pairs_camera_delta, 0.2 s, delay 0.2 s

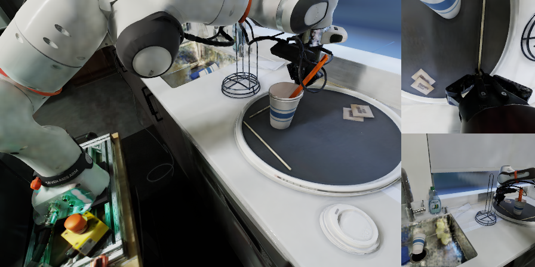R 357 -159 706, 17 71 68, -45 -56 69, 4. Camera 464, -16 -72 -68

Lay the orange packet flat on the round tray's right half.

grip=+22
